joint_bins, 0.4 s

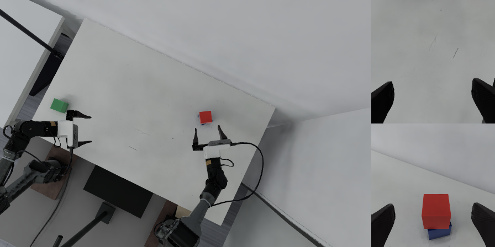R joints -14 104 -52 -73 -48 46, 454 -249 157, 77 52 -36, 55 -83 -2, 88. L joints 4 67 -48 -44 65 80, 243 179 207, 32 -58 -75, -88 -48 0, 88. Camera 368 -199 1325, 6 4 -100, 44 -90 -1

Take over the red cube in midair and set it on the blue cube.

129 128 128 128 130 128 255 128 128 128 128 128 128 255
